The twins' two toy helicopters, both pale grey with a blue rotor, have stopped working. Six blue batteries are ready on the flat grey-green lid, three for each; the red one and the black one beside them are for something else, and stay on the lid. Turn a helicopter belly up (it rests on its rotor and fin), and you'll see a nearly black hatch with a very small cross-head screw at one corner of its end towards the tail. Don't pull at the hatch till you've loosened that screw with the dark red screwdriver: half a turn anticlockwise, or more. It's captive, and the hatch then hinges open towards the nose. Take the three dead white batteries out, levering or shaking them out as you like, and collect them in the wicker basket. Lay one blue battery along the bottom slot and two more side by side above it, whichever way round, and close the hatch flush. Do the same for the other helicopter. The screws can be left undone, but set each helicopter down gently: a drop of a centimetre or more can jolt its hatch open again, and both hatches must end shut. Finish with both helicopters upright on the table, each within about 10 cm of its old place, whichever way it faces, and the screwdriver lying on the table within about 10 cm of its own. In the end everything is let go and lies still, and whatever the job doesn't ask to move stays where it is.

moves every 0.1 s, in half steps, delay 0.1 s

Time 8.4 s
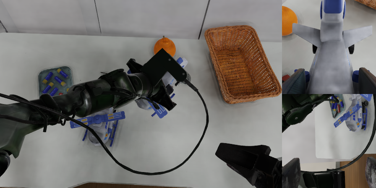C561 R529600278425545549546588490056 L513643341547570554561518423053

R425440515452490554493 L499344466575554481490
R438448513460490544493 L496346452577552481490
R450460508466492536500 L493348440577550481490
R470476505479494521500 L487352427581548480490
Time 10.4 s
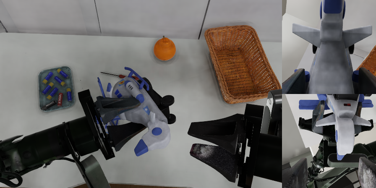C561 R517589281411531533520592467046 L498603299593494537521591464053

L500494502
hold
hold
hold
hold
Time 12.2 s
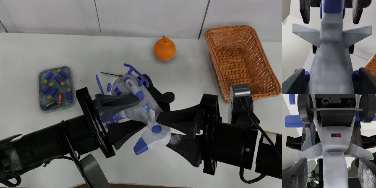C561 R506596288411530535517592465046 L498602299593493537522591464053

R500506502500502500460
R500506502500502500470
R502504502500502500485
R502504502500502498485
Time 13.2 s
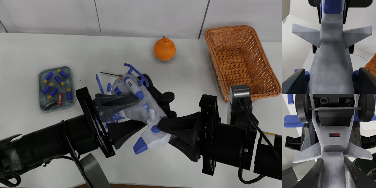C561 R506596288411530535517592465016 L498602299593493537522591464053

L500500498500500500515
L500500498500500500514
R500492498 L498506502
R498490496 L498506502
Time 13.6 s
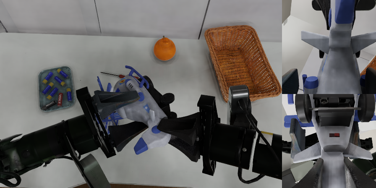C561 R506598288412532535519591463016 L499601299593492537522591464068

R498492496 L498506502
R498492498 L498506502
R498492498 L498506502
R498492498 L500506500
R498492498 L500504500
R500494498 L500504500
R500494500 L470508489
R500494500 L439510479
R500494498 L419514468
R500496498 L418514460
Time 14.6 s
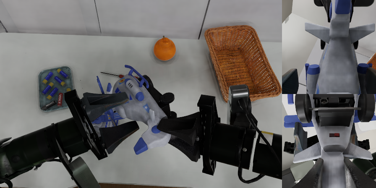C561 R506598288412531535519592464016 L490601298592491539524591465068

L432528459490500502500
L446542460482494503500
R512524499511500487490 L449566486468476503500
R524552499523498473490 L445582514458460502500
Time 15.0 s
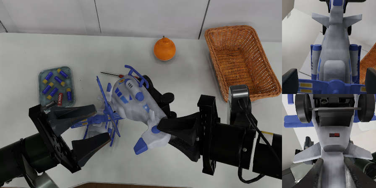C561 R506598288412532535519592465016 L479605292589492544527589463068

R536582502534496454490 L436586551450448502500
R546604510542494444490 L425582579448440502500
R551610520545494440490 L420568594448438500500
R555610524547492440490 L416562596448438500500
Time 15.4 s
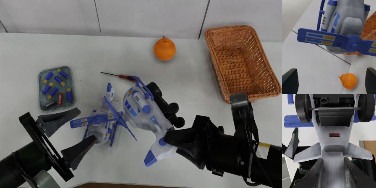C561 R512612287420547537544588483016 L468617301573507568539578451068

R553608532549492440490 L416558596446438500500
R554608538551492440490 L416554596446440502500
R550606552551490440490 L418552590446440502500
R549608562551490440490 L422554584444442502500
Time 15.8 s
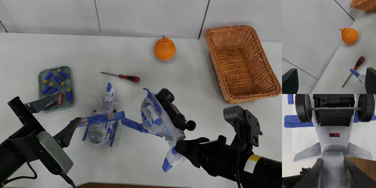C561 R520631290434560545570571506016 L455625315547528583555564447068

R541606578553488442490 L431556573442444503500
R536604589555488442490 L437558567442444503500
R528594601556484446490 L450558554440446505500
R523586607556480450490 L460560546438448505500
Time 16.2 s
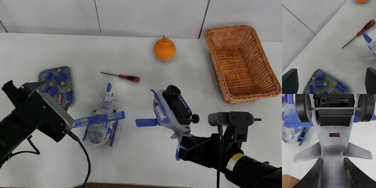C561 R527650302452567557588542524016 L445633327522554581570549449068

R515576603552474454490 L477562533436452503500
R510572598548470458490 L491564524436454503500
R507572580543470466490 L513564515434456503500
R505570566535470474490 L526562509434458501500
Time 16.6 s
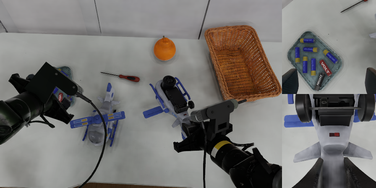C561 R531666317462565565590510543016 L444643332502580560583532454068

R498554540525478487490 L550560502432458497500
R493540522518486497490 L566560495432460495500
R490522510512494503490 L588556490434462491500
R492512506508496506490 L601552486433464489500
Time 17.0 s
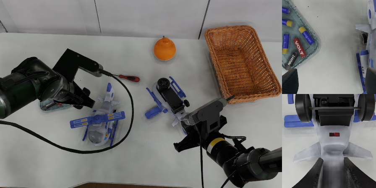C561 R532676322461563567586500551016 L454652334496596528593514466068

R492506504506498506490 L597542486443470488500
R492504502506498506490 L589534486454474490500
R494500502506498506490 L553520486470484495500
R494498500504498504490 L523510487484492501500
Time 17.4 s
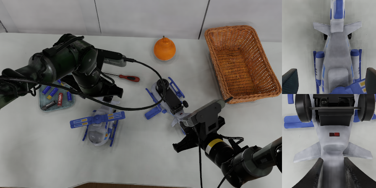C561 R531678322460562568586500551016 L470658334501600503598500479068

R496498498504498504530 L503504488490498504500
R496498498504498504530 L498502490494500504500
R496498496502498504524 L496504492496500504500
R500506492498498502505 L498504492
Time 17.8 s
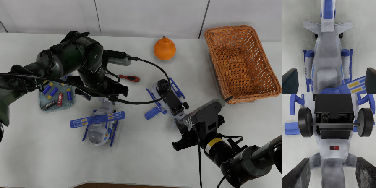C561 R530676324459558570586499551045 L470658333501600501598499480068

R502512490 L498504492
R502512490 L496502494
R502510490
R504506492
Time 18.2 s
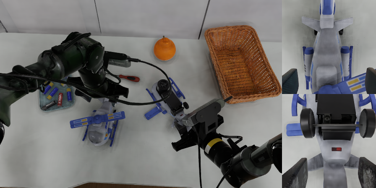C561 R530677323458559569586500552045 L470659332500600500598500480068

R502504496
hold
hold
R513484479
R526466459
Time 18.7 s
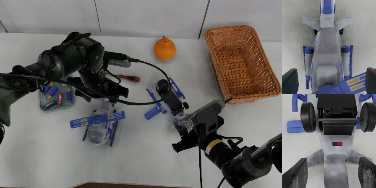C561 R531677322458560569586501552045 L470659332500600499598500480068

R530456451
R528454455
R517472471
R509486484
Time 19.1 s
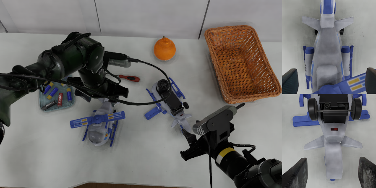C561 R535670315458559569586501551045 L470659332500600500598500480068

R502496494
hold
hold
hold
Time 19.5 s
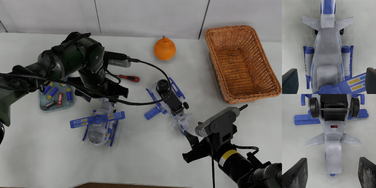C561 R536670314458559569586501552045 L470659332500600500598500480068

hold
hold
hold
hold
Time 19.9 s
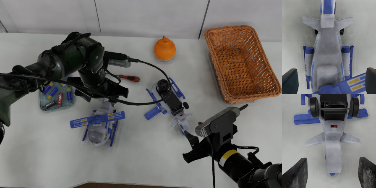C561 R536670314458559569586501552045 L470659332500600500598500480068

hold
L500526500494500502500
L498550498488500505500
L498574496484500505500
L498586496482502505500
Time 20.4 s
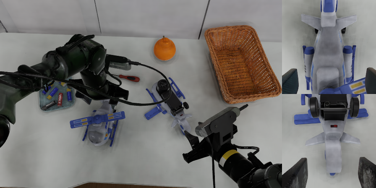C561 R536670314458559569586501552046 L469665331497600494598502480068

L500574500486502503500
L504560498490502500500
L506542500
L506534500
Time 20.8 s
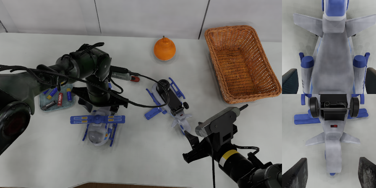C561 R536670314458559569586501552046 L468675331493599488598504479068

L506522500
L506514500
L506508500
L506506500
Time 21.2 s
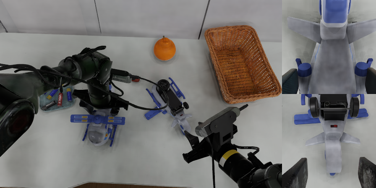C561 R536670314458559569586501552046 L468677331494599488598504479068

L506506500500500496460
L504504500500500498460
L504502500500500498460
L502502500500500500460
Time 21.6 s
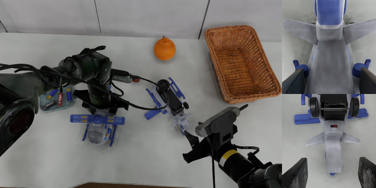C561 R536670314458559569586501552046 L469678331495599488598503479055

L502502500500500500460
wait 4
L498474502
L494444504
L484432511520512497490
L475424519540526496490
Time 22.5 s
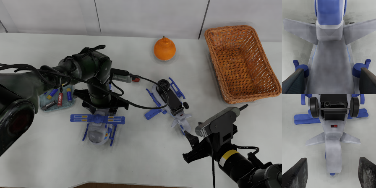C561 R536670314458559569586501552046 L469675331495599489598502479055

R478486509490508508500 L465426526556540496490
R455472518479518517500 L461432532564548495490
R435454521465528526500 L467438529566552495490
R429444517455534530500 L473440527566554495490
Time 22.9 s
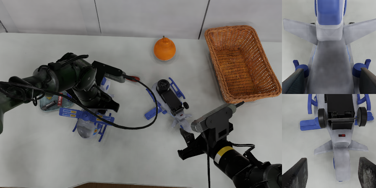C561 R529666316458562567588510546046 L463667332500599517591507459055

R430442509447530530500 L483446525566556495490
R432440505441526531500 L487450523566556495490
R432446507437520533500 L495456522566558495490
R432448511433516535500 L499460522566558493490
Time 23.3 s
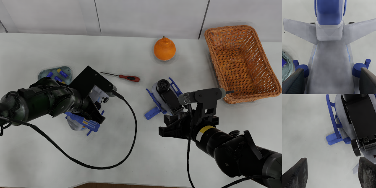C561 R517655318457572554590535525046 L459663334513589544576520438055

R425456515432512543500 L501462526568558493490
R423466521432510547500 L503460530568558493490
R425478523436508547500 L501454530570558495490
R425480523436510547500 L501448530570558495490
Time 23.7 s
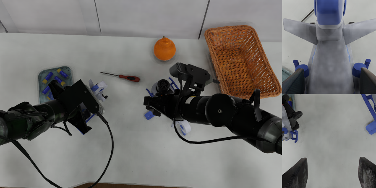C561 R504646322442575532579561501046 L457662337532571563556539427055

R425478523438510549500 L501444518568558493490
R423476525436512551500 L500438506566558491490
R425474523436510551500 L504438494556550490490
R427472523436510551500 L507440486548542490490
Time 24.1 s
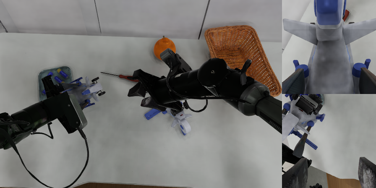C561 R492641327424564513560576474046 L454656339553548570538560430055

R431470519436508549500 L508454490532526493490
R433468517436508547500 L510468494520516495490
R445472514442504541500 L510478498510508498490
R454474510450502536500 L508482500508504498490
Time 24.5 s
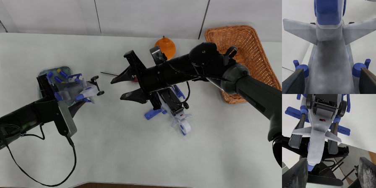C561 R480637330411545499538575446046 L455653337561539569533566433055

R476484507467500523500 L508482500506504498490
R490492504481500513500 L508482500506504498490
R500496504492500506500 L506482502506504498490
R502498504 L504484502506502498490
